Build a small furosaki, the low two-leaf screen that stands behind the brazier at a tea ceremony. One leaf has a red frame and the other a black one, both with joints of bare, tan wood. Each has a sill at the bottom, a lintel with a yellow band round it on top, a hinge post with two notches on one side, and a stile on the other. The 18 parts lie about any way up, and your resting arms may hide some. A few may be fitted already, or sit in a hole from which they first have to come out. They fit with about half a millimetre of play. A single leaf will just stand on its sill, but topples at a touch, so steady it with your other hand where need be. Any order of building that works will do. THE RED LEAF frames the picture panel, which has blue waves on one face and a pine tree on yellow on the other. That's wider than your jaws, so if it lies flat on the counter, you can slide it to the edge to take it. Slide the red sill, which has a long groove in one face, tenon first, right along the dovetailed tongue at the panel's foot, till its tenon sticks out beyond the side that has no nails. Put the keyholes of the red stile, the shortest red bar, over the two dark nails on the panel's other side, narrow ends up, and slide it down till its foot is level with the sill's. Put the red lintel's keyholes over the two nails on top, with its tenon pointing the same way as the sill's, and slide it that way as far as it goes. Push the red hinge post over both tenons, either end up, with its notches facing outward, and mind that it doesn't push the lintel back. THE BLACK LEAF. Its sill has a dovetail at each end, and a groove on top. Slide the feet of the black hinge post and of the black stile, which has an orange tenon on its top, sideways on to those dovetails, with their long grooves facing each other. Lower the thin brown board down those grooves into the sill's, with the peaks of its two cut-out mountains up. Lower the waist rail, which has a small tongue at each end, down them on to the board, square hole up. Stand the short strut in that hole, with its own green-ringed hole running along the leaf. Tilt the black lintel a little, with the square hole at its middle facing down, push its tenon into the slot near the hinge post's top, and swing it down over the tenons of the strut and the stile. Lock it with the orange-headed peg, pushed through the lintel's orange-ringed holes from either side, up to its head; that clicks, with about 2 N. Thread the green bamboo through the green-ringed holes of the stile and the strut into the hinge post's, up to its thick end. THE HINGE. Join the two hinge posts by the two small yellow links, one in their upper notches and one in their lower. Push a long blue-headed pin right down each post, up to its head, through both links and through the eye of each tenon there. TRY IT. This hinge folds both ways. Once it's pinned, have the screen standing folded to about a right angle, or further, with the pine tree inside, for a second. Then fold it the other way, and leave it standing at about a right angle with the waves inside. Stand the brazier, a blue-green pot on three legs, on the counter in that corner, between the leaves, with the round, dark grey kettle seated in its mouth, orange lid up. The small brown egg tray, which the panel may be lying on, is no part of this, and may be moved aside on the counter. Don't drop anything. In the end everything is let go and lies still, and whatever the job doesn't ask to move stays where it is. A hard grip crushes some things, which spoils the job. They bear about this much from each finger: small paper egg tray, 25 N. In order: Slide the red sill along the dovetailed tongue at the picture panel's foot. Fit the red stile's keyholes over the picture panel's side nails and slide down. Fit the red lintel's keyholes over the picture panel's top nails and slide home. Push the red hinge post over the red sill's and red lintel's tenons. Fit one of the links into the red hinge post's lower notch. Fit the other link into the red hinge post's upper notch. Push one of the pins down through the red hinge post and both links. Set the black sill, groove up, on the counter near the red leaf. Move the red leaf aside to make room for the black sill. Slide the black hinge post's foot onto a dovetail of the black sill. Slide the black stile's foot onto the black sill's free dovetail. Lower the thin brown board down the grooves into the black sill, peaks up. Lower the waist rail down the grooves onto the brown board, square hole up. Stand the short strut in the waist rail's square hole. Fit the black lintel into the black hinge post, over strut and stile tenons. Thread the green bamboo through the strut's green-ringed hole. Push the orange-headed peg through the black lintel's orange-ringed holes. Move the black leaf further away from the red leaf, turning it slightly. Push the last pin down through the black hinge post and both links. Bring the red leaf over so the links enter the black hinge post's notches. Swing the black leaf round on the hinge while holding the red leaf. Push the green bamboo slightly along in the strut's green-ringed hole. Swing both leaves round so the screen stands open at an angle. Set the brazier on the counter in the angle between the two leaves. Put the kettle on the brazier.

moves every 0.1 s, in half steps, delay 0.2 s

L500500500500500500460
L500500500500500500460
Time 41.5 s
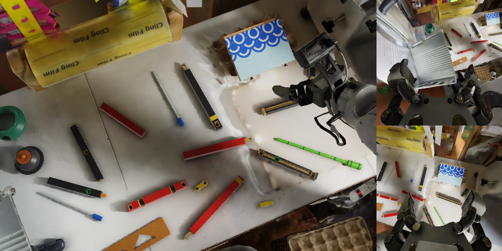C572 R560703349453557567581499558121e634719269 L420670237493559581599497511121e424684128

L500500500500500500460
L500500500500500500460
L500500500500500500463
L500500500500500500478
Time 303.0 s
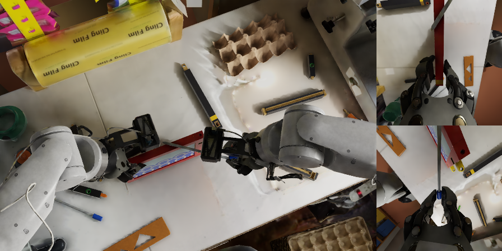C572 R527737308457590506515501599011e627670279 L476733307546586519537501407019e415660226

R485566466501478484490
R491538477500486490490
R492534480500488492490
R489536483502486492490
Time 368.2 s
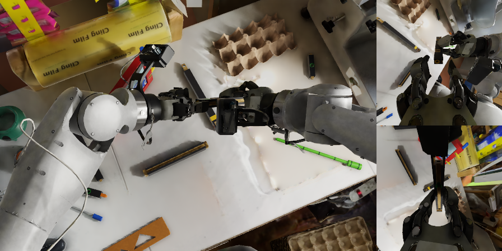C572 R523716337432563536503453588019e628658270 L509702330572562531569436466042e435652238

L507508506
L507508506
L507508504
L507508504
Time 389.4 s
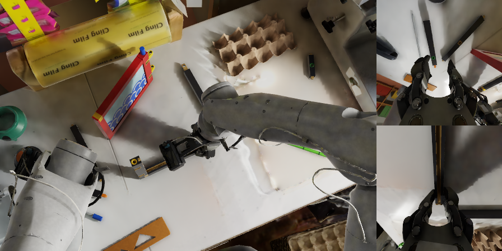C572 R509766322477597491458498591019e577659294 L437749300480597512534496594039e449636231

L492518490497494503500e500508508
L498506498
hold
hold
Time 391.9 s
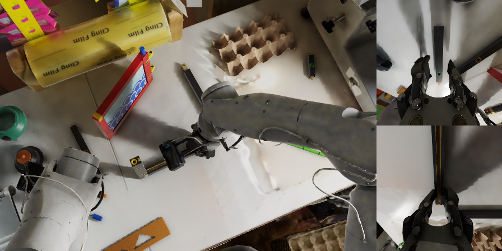C572 R509766322477597491458499591019e577659294 L432764297475597507526500596039e450644239

L496510499
L496508499
L496504499500500500467
L498500502500500500467
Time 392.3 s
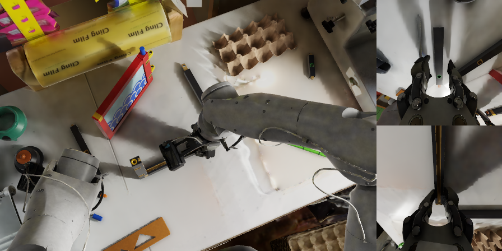C572 R509766322477597491458499591019e577659294 L431766297475597507526500596039e451645240

L498500502500500500480
L498500500500500500489
L498500498500500500489
L498500500500500500489
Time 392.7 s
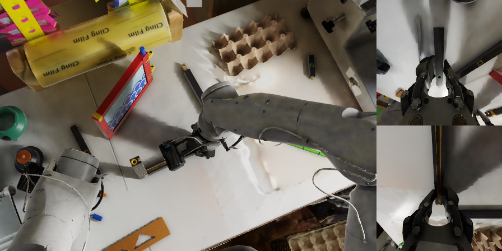C572 R509766322477597491458499591019e577659294 L431766297475597507526500596018e451645240

hold
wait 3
R500500500500500500514
R500500500500500500514
R500500500500500500511
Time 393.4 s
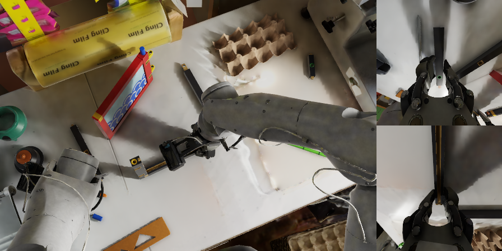C572 R509766322477597491458499591020e577659294 L431766297475597507526500596018e451645240

hold
hold
hold
hold
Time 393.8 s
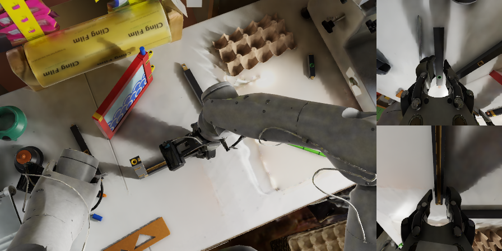C572 R509766322477597491458499591031e577659294 L431766297475597507526500596018e451645240

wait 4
L500488500
L500476500
L502468500
L504468499
L504470499
L502482500
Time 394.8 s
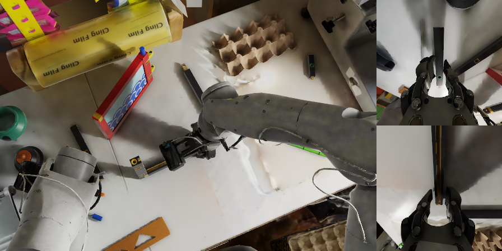C572 R509766322477597491458499591031e577659294 L431763297475597507526500597018e451643239

L502494500
hold
hold
L522460523508514502490e502480480
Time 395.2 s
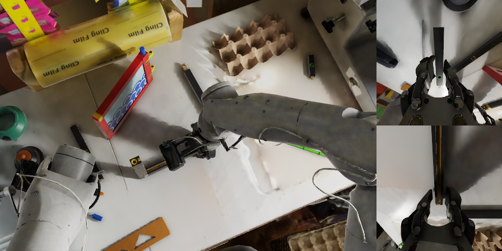C572 R509766322477597491458499591031e577659294 L431759297475597507526500596018e451640235

L565370568526540510490e506442438
L605292599543560518490e511416402
L599310579539552517490e513432411
L552406532521524509490e508470455
L514480503504506501490
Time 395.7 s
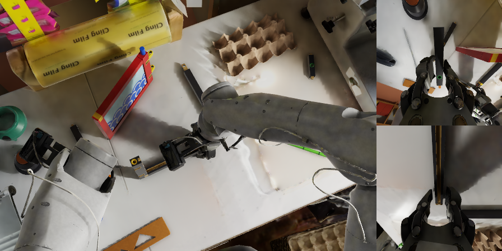C572 R509766322477597491458499591031e577659294 L444732310472590533554486583018e452631225

hold
hold
hold
hold
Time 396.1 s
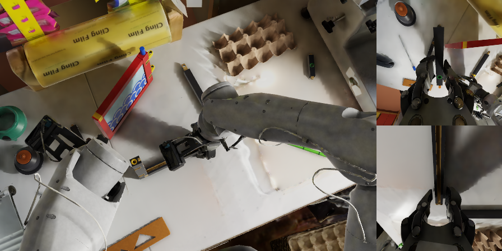C572 R509766322477597491458499591031e577659294 L448725312473588539559483579018e453628220

L502498511503504503490e500502502
L510488539515516507490e495504505
L528474576530532513490e490508510
L550460597540546513490e483512513
L580448602546554512490e481514514
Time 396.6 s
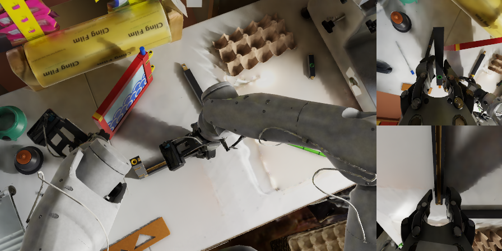C572 R509766322477597491458499591031e577659294 L450722318473583549567480572018e452628221

L603436592549556509490e479516514
L619432571549556502490e479516514
L614434548543550499490e481514512
L595448525531538497490e486512509
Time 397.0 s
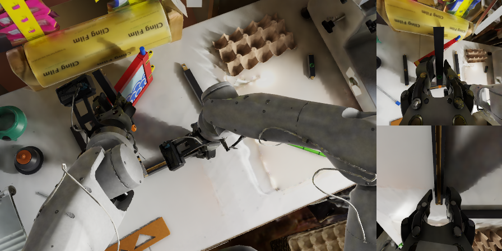C572 R509766322477597491458499591031e577659294 L467709339493557582590467530018e449631224

L561470509517524496490e490508506
L524490501507510497490e495504503
L504500499
hold
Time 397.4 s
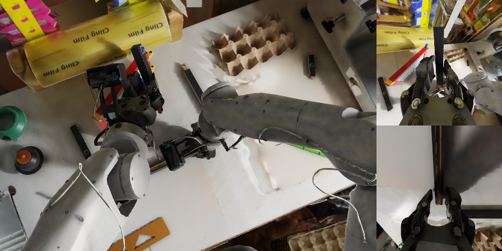C572 R509766322477597491458499591031e577659294 L483700344515540591593463501018e446633225

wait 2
R503480503
R507462504
R510450508502500500506
R512450509500500500506
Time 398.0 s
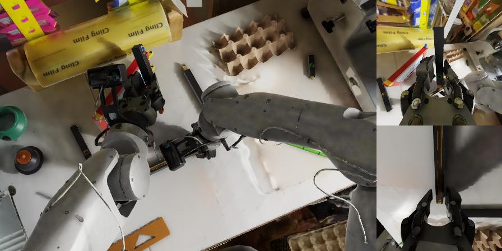C572 R509764322477597490457499590031e578658294 L484700344515539591593463500018e446633225

R509470506
R503490507
hold
hold
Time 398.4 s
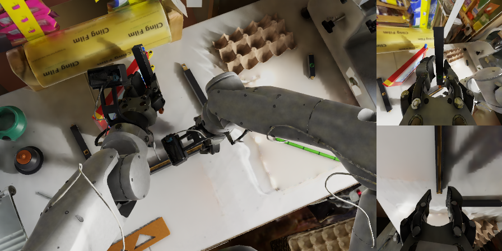C572 R511757323477597490457499590037e580654291 L484700344516539591593463500018e446633225

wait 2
R515480497e513482488
R545438483e537450461
R564406469e559426435
R553418473e552440440
R525458487e528470467
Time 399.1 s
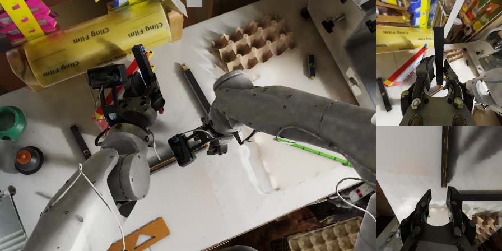C572 R515752321478597489457500590037e583650288 L484700344516539591593463500018e446633225

R507488495
hold
hold
hold
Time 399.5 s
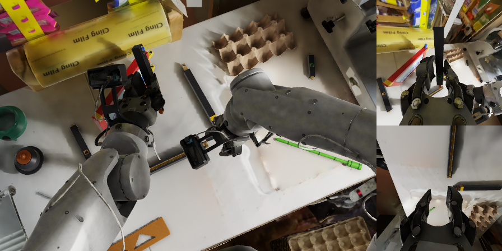C572 R522742317477597490457499590037e590643281 L484700344516539591593463500018e446633225

hold
R492502492497502505500e505504503
R471506475488506518500e520518513
R443508451474510535500e540538525
R422502434462518551500e560560534
R413482432455526564500e579578534
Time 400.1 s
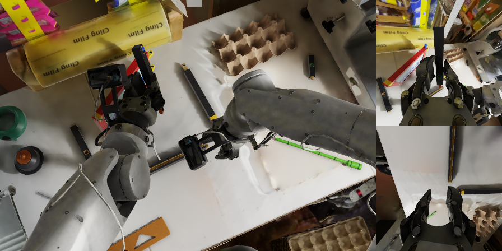C572 R517742314468593486460500592037e593645282 L484700344516539591593463500018e446633225

R414454442449534573500e591594526
R427426468448542577500e599606514
R452406504450550579500e603614496
R487396540452558578500e604614476
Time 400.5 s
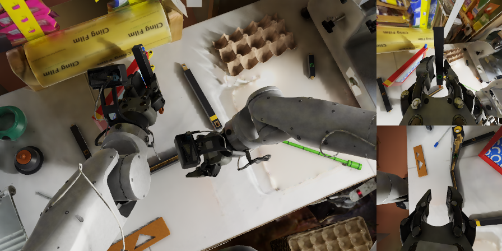C572 R500736303425560472477515596037e608661287 L484700344516539591593463500018e446633225

R524398575456562570500e600610456
R561410593462564563500e591600440
R588428601468564554500e579582429
R602450594474560545500e565566426
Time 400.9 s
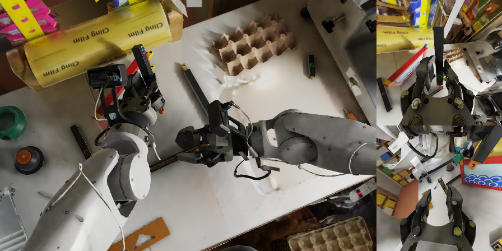C572 R498715313400506500502540592037e627682282 L484700344516539591593463500018e446633225

R602468578482552535500e550548431
R586484556487538522500e537532445
R556492533491522512500e522518464
R524496513497510505500e509506486
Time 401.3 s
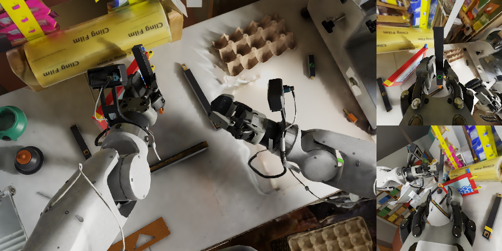C572 R517705330410480539522558579037e639694270 L484700344516539591593463500018e446633225

R504500501
hold
hold
hold
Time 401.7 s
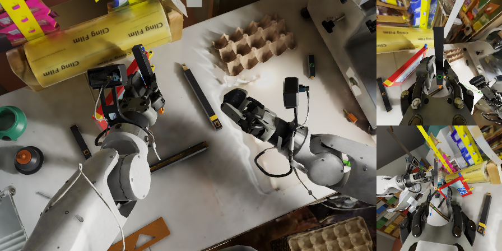C572 R522705333414478546525561575037e641696267 L484700344516539591593463500018e446633225

hold
R487504501e493496513
R452518504501500496500e471490547
R409532496501498494500e443494584
R380536480e421508599
R379534465500494502500e415524590
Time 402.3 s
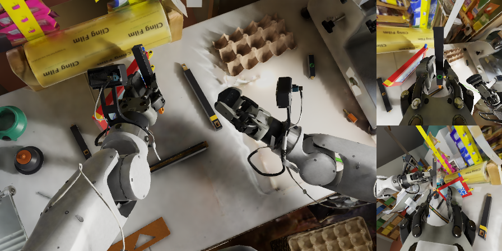C572 R517706334415478548527560575037e638695272 L484700344516539591593463500018e446633225

R413524467497494505500e436526560
R459514481e470514526
R489506495
hold
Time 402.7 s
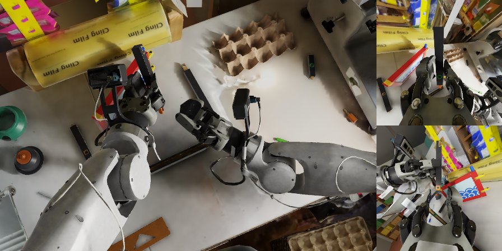C572 R498711329414477546525560576037e625698286 L484700344516539591593463500018e446633225

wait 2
R486496509
R474492515500502498500
R471488512
R476488509
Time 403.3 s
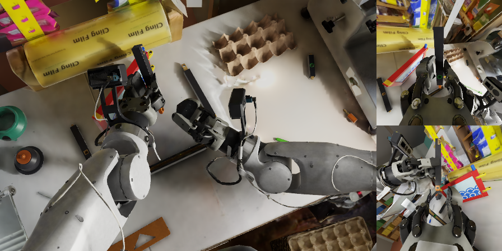C572 R496712331414478547525561575037e623698288 L484700344516539591593463500018e446633225

R487492505
R489494504
R487496505
R487494505
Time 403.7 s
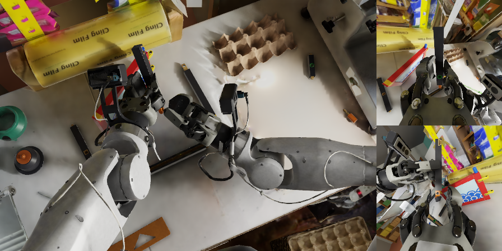C572 R492710332414478547526560575037e619698290 L484700344516539591593463500018e446633225

R487494505
R487494505
R489496506
R493496503500498498469
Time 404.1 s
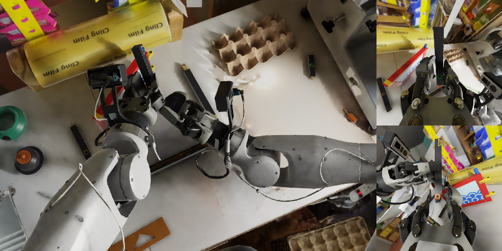C572 R490709334414478547526560575037e618698292 L484700344516539591593463500018e446633225

R496498501500498498469
R500496500502500500481
R502498502502502500489
R502498502500500500489
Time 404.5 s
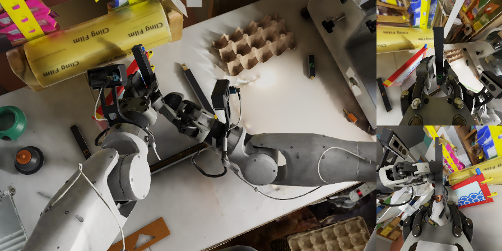C572 R488709334414479546525560576018e617697292 L484700344516539591593463500018e446633225

R500498502500500500489
hold
hold
hold
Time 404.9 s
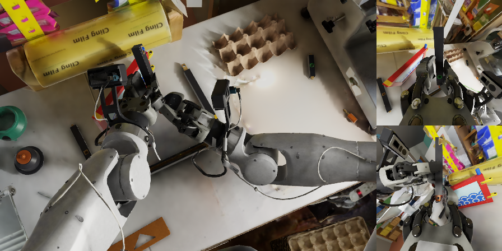C572 R488709334414479546526560576018e617697292 L484700344516539591593463500018e446633225

hold
L502502500500500502514
L502502500500500500514
L502500500500500500511
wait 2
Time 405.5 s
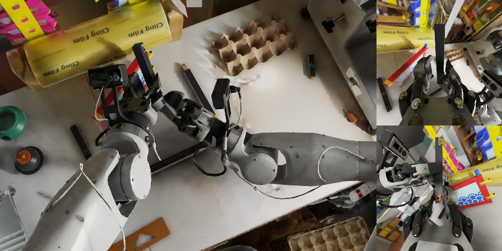C572 R488709334414478546526560576018e616697292 L484700344515540590593463500030e446633225

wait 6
L497496493
L497494487
L495492485
L495492485
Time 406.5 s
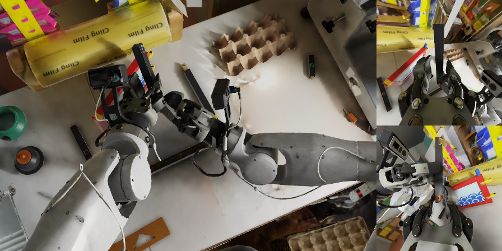C572 R488709334414478546526560576018e616697292 L484700344515540590593463500031e446633225

L495492485
L497492487
L496494491
L496494491
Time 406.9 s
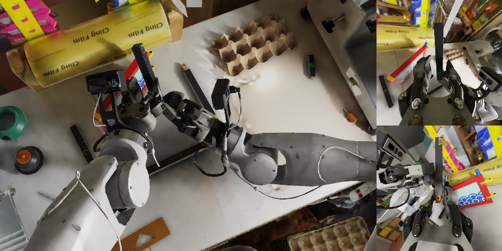C572 R488709334414478546526560576018e616697292 L483699340515540590593463500031e445631222

L496496491
L496496491
L496496491
L496494491
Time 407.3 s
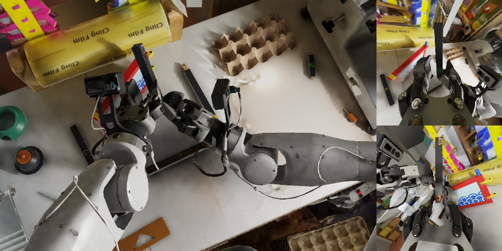C572 R488709334414478546526560576018e616697292 L483698339516540591593463500031e444630220

L496494491
L496494491
L496496491
L496496491
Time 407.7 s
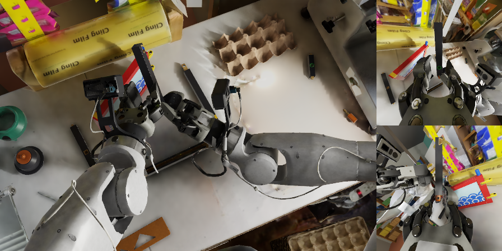C572 R488709334414478546526560576018e616697292 L483697337516540591593463500031e444630219

L496496491
L496496491
L495498495
L497498497
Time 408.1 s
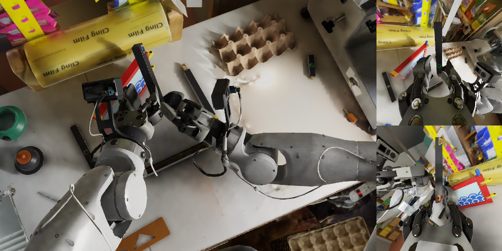C572 R488709334414478546526560576018e616697292 L483696335516540591593463500031e443629217

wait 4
L489494502500502500500e493500494
L469478503502508500500e482498482
L436458502501514504500e467496464
L403450493500516510500e454498447
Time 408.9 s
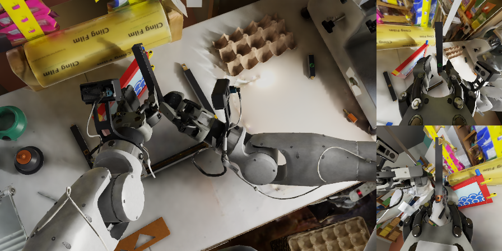C572 R488709334414478546526560576018e616697292 L481695335518540590593463498031e442629215

L376454479497518514500e448502437
L360474459492518519500e447506433
L351494443487516524500e449512435
L361510435483514523500e454514441
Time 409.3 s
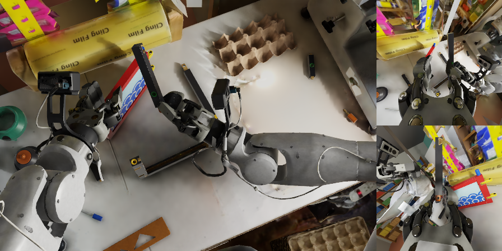C572 R488709334414478546526560576018e616697292 L463688331527544585594470485031e433629206

L382516441486508519500e465514453
L425514461491504512500e480510471
L471504483497502505500e492504488
L493498496
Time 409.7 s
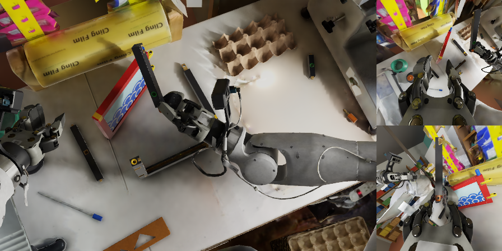C572 R488709334414478546526560576018e616697292 L438690319527557577596483479031e425631195

hold
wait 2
R497496495502498500490e500498500
R488480481510492500490e495492503
R472460461522484501490e488482508
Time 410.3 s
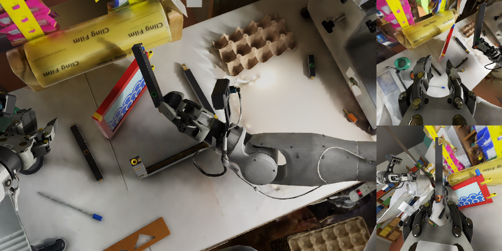C572 R488709334414478546526560576018e616697292 L435691318527558577596484478031e424632194

R460444440533476499490e481472512
R454438422542468497490e477464513
R451436405550464495490e475454513
R453446389559460491490e471446512
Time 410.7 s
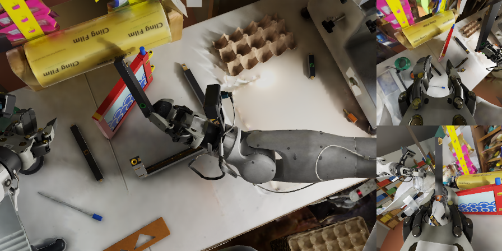C572 R482701324408472529514545588018e614693294 L435691318527558577596484478031e424632194

R460462376565456486490e468436507
R469486379570454481490e467428503
R480510385575456476490e466424497
R494534405578458472490e469420491
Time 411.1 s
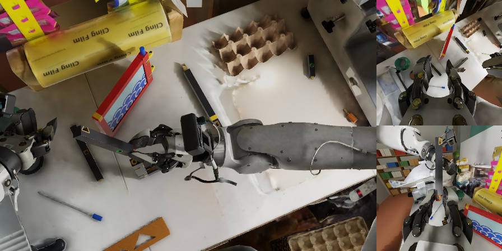C572 R474692300404477487486503599018e608682295 L435691318527558577596484478031e424632194

R510554426579460466490e471418483
R521566460578468462490e473418476
R533570491578472462490e476420470
R540566521574478461490e479424465
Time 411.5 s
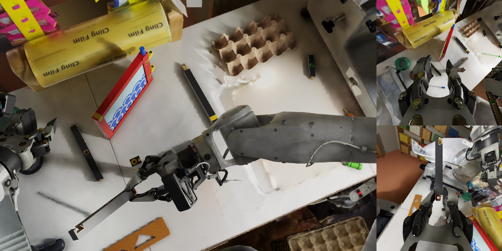C572 R474702281412516455452459578018e603667293 L435691318527558577596484478031e424632194

R545556547570484462490e481432463
R548542560565488465490e486440462
R545526565555494471490e488448462
R540514562544496475490e491458467
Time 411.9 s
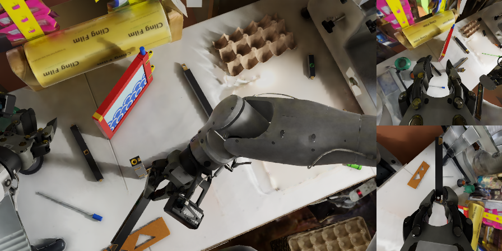C572 R484715286431562463428445542018e599653287 L435691318527558577596484478031e424632194

R532504550533498481490e493470476
R518498531521500490490e495482485
R506498511509500498490e497492493
hold
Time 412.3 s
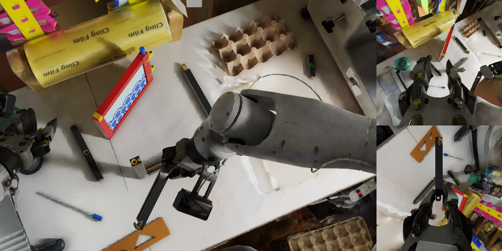C572 R491718297443580481418448524018e597645281 L435691318527558577596484478031e424632194

hold
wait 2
R505508507507498495490e495496497
R517528526526494485490e486486489
R534546550551490474490e478472479
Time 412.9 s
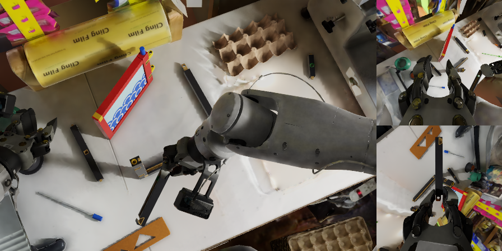C572 R492718298444581484418448522018e596644280 L435691318527558577596484478031e424632194

R546546571572484469490e472462467
R549526586583478467490e466458458
R543500593587474466490e463456453
R532478587585472469490e464460451
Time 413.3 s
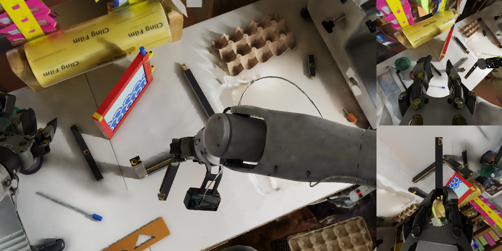C572 R499726311460590516408460495018e592639276 L435691318527558577596484478031e424632194

R518464565573472475490e467466454
R509462543555476481490e474474459
R503474523533484489490e483484474
R502490509513494495490e492494490
